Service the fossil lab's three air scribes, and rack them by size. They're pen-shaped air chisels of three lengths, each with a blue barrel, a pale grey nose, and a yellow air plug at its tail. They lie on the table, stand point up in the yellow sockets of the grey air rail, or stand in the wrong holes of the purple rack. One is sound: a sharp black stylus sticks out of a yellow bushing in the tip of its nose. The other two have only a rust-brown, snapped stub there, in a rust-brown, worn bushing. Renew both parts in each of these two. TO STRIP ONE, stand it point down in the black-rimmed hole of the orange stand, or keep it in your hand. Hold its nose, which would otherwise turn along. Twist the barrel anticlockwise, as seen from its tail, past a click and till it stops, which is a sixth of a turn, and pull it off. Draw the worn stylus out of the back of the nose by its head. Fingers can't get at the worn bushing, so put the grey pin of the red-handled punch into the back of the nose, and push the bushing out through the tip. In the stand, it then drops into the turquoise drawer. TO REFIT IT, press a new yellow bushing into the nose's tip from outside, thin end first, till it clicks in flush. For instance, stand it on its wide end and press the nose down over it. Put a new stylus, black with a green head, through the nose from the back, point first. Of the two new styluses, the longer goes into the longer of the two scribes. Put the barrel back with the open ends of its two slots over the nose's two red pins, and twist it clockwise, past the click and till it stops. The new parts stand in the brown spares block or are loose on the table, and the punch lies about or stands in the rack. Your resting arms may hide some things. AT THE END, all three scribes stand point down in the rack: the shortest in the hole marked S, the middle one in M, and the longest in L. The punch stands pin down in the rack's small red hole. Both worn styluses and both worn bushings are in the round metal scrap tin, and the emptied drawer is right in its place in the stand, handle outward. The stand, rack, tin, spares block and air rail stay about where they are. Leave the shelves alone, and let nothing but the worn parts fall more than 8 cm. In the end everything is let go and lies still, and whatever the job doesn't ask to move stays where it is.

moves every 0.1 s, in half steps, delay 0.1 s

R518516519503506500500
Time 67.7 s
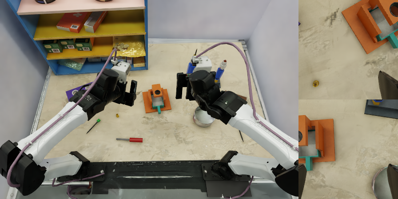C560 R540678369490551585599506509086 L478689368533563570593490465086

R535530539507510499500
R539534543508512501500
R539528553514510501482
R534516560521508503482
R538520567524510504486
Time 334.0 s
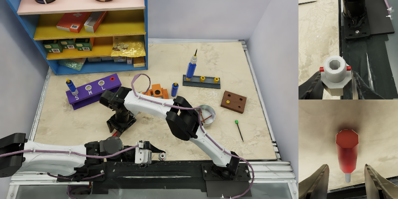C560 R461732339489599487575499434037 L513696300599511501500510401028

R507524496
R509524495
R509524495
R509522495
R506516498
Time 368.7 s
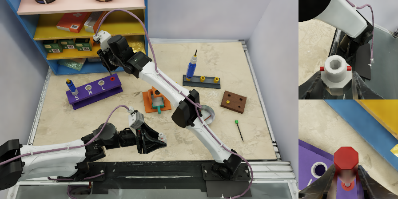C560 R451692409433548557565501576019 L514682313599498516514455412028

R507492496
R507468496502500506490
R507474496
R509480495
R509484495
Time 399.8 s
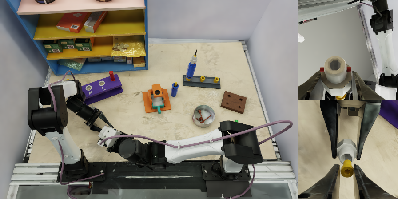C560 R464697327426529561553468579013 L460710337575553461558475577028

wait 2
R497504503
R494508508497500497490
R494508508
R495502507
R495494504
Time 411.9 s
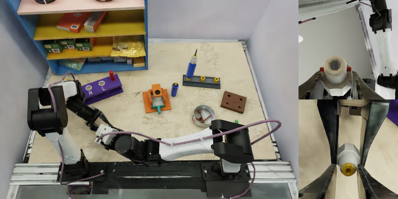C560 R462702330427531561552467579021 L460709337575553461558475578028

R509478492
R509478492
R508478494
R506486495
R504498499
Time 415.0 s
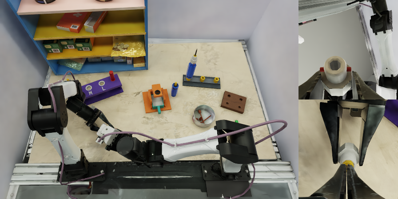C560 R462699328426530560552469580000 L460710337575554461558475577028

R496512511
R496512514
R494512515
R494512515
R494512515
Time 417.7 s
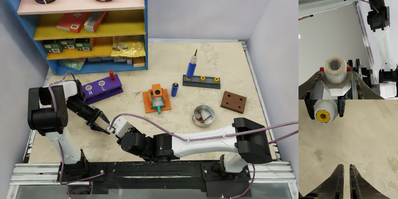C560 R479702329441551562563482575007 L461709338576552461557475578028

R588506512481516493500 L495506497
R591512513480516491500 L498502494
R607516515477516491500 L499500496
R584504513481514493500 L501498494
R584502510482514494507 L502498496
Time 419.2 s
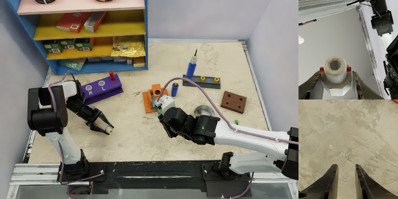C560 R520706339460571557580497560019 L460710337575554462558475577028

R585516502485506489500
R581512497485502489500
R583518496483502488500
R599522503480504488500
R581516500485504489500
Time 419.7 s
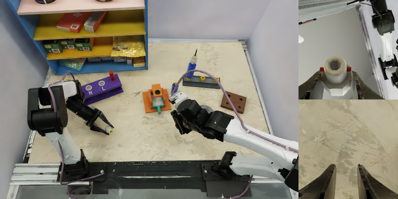C560 R534708343466577554585500553022 L460710337575553461558475578028

R576516491484498490506
R575518490482496491506
R594520497478502490505
R576516494484502490500
R569516489482496491500
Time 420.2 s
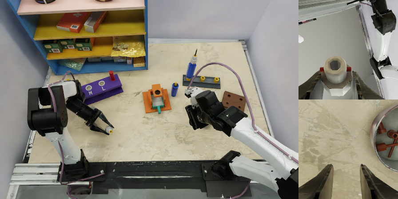C560 R551710347474582551590501544028 L460710337575553461558475578028

R568516488481494493500
R587518492478500492500
R568516490482500494500
R559516487479496494500
R559514490481494495500
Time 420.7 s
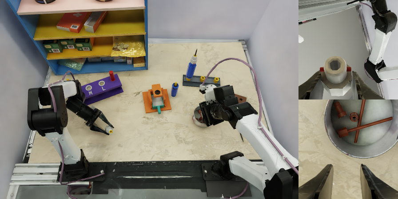C560 R565713349481587546592501538028 L460710337575553461558475578028

R578514497478500495500
R563506497483500496500
R557498502485496497500
R557490509485496497500
R574492517483502498500
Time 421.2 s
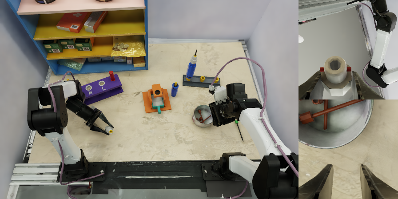C560 R577718349486592535594502534028 L460710337575553461558475578028

R559490511487502497500
R556492508485502497500
R559492508482502497500
R571494514479508497500
R562494508482508497500
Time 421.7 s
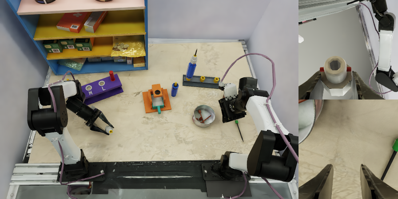C560 R590720353490596527596503527028 L460710337575553461558475578028

R551492502482506494500
R541488499482506494500
R543488501481506493500
R540490498482508494500
R535488492482508494500
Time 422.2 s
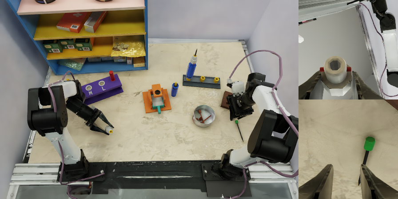C560 R600722356494598518598503520028 L460710337575553461558475578028

R526486491486506496500
R522486492483508496500
R520488493479510494500
R520488493476514494500
R521490491474516493500
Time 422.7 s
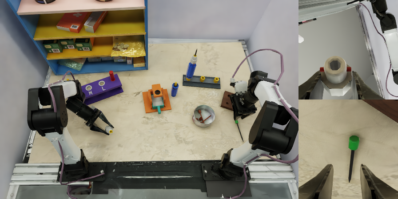C560 R604724357497599512599501516028 L460710337575553461558475578028

R514486486478514495500
R508482485485510497500
R503478485489508499500
R501478486492506499500
R501478489493506501500
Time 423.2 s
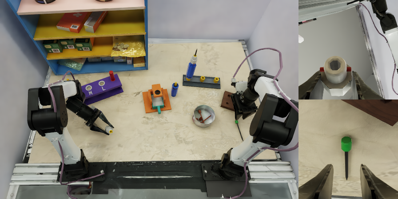C560 R606725357500600504599500512028 L460710337575553461558475578028

R501478489494504499500
R501480489494504499500
R498488488494502499500
R498492488
R499496493
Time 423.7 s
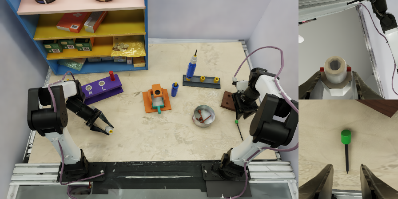C560 R606722356500600502599500510028 L460710337575553461558475578028

hold
hold
R500498503
R500498503
R501498504
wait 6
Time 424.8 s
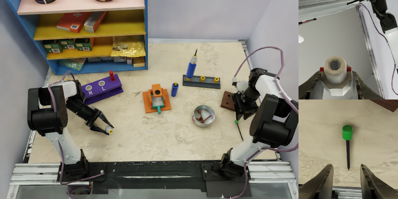C560 R606722356500600501599500510028 L460710337575553461558475578028

hold
hold
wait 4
R498520504
R499536508
R499542508
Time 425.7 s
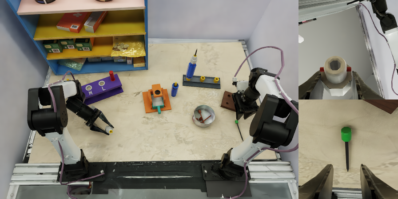C560 R606722357501600503599499510028 L460710337575553461558475578028

R497554500
R494560487491500505500
R492562481490500506500
R491552479490500506500
R492546481491500505500
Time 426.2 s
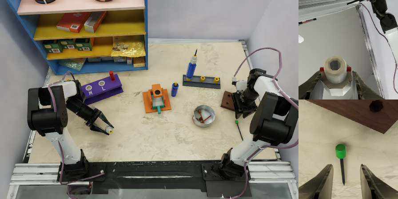C560 R607726359502600506599497510028 L460710337575553461558475578028

R492544481490500503500
R492548478488500505500
R491550476488500505500
R491550476488500505500
R489544475488500505500
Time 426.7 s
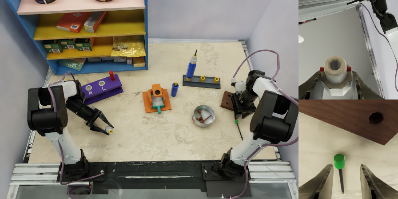C560 R608730360502600507599497510028 L460710337575553461558475578028

R491536476488500505500
R491532476488500505500
R491530474488500505500
R490530472488500505500
R490530472487500506500
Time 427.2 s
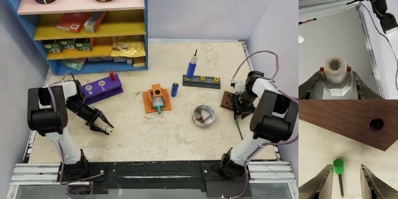C560 R608731360503600507599497510028 L460710337575553461558475578028

R489526475488500505500
R493516485493500504500
R496504493
hold
hold
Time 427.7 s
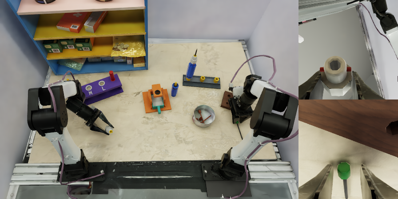C560 R607735357501600502600499510028 L460710337575553461558475578028

hold
R498498501500500500472
R498498501500500500472
R498498501500500500482
R500498500500500500489
R501498502500500500489
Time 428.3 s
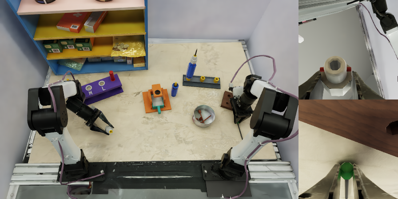C560 R607735357500600501600499510012 L460710337575553461558475578028

R500498500500500500489
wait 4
R501484502 L504494499510508499490
R500470500 L512486498521514501490
R498460501506494508490 L516476497536520499490
R498450507516490513490 L520468499547526500490
R489442512528482521490 L520464502551528499490
R479436512535476526490 L518466506554528499490
R458430506537470532490 L518468509553528498490
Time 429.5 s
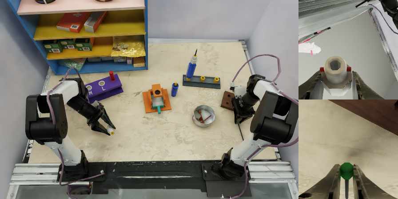C560 R605730355494600505599505513012 L463705335571560464566460564028

R441428497535466536490 L518468509553528498490
R426428486531466537490 L516472510551528499490
R418430480527466535490 L515474511550526500490
R421440477521470532490 L512480514544522500490
R421440477520472530490 L508482516543522501490
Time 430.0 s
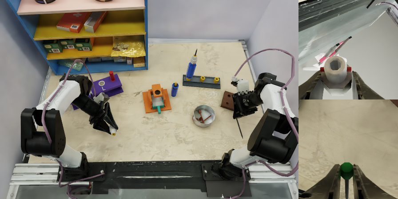C560 R598717355476594524594517530012 L467698333568567470572445541028

R420440476519476529490 L508484519543520501490
R415434477520474530490 L509484521545522501490
R412428479522474529490 L511484519547522500490
R411424481520476527490 L511482522548522502490
R413420484520476527490 L512482524547522500490
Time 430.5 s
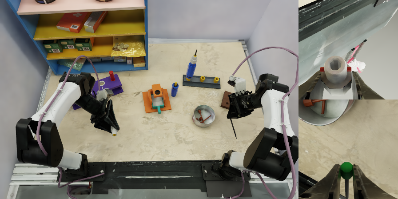C560 R586706351460587530587526542012 L469694331567570475575437523028

R434434493518482522490 L508488525540516501490
R438430497518484522490 L509488526540516501490
R435428497518484522490 L509488526543516501490
R424416493522482523490 L512482527547518500490
R439428496519486520490 L509484529541516499490
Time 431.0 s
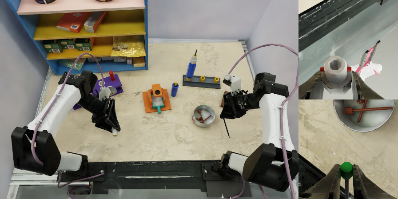C560 R575697348448580531579531553012 L471691330565573480575434506028

R437426493519488520490 L510482531543514498490
R434424493516488523490 L511482532543516498490
R423416492518486524490 L514480530547518497490
R438426494515490521490 L513482531543516498490
R438424494516490523490 L513480534544514497490
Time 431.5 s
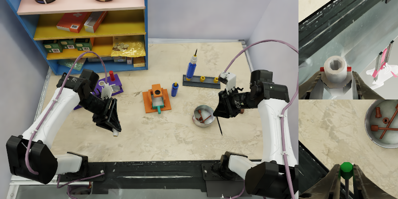C560 R565687346439572533572532562012 L472688328566574485573433490028

R435424491516490523490 L514478535546516498490
R424414490518488524490 L517476536550518497490
R438426494518490522490 L517476536544514497490
R440420500521490522490 L515476537546514496490
R439420502521490522490 L516476538547514494490
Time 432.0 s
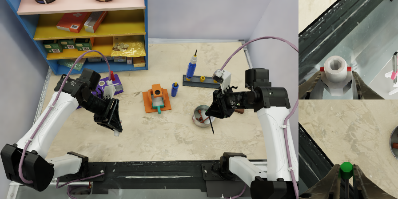C560 R555677342431565533565534568012 L473685327566574490570434474028

R428410501523486525490 L519472539552516493490
R440420503522490520490 L519474539547512494490
R440416503524492522490 L519470539547512494490
R436412504522492523490 L519468541549514493490
R426404502526488525490 L522466542553516492490
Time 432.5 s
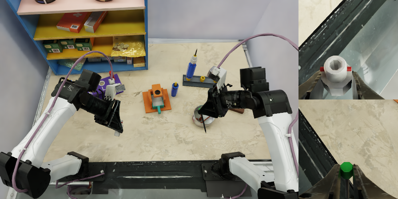C560 R545669339424557531557535574012 L474683326567574495566437459028

R445416509525494521490 L520468543546512493490
R446414511525496521490 L522466542548512492490
R444412511526496522490 L523464543549512490490
R431400505530492524490 L526460544554514489490
R445414509528494521490 L523462543549512490490
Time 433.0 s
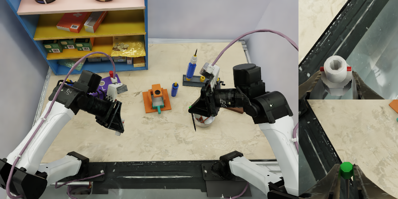C560 R535659336417548528547536581012 L476681325569572500560442445028

R446408514528496524490 L523462543549512490490
R442406515529498525490 L524460545551512489490
R430396506530492527490 L529456544554514486490
R441408510528494524490 L526458544549510487490
R441404513527496527490 L526456544549510487490
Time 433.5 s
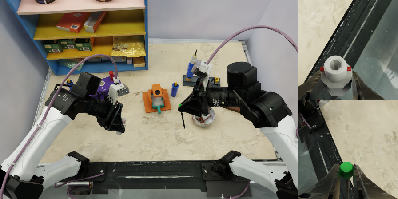C560 R524650334411538524537532587012 L477678325572569504553449432028

R438402513529496528490 L526456544551510486490
R427392503533492533490 L530454542554512486490
R443402506527494529490 L527458542548510486490
R442398509530494533490 L527456542551510486490
R438394507532492536490 L529456544552510485490
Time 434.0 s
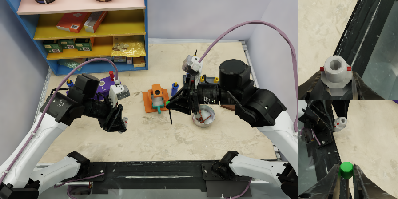C560 R514642332406528521528527592012 L479675324576564509545459421028

R434392503534490537490 L532454541552512485490
R429386496536486543490 L533450540557514481490
R429378496540484548490 L536448540563516479490
R434378495542480554490 L538444539567516478490
R437384493543476555490 L541440536570518475490
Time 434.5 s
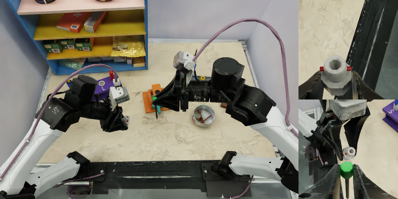C560 R503633331402513514516519597012 L481671324581557514534473410028

R452400496543474555490 L542434538571516472490
R464424494545472554490 L542432541572516471490
R474458493536478540490 L536440543558510475490
R481474493527486529490 L530448542546504480490
R489472496519492523490 L525454539533500483490
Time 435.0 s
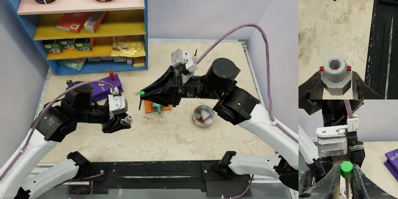C560 R495625330401490500500504600012 L484667324588545517521496402028

R493478498515496518490 L524462535525498487490
R494486502513498515490 L521464532523498486490
R494492502510500512490 L520464530521498488490
R494496502509500511490 L519468529519498489490
R495494504510502512490 L516472526518498490490
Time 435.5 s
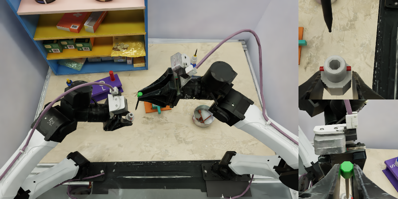C560 R494627330401486497497501600012 L485665326589541519520502402028

R497494503510502512490 L512476521514498491490
R497490503510502512490 L508482516510498494490
R500482500510500512490 L505488512506498495490
R500474497510500512490 L504494507
R502474496510500512490
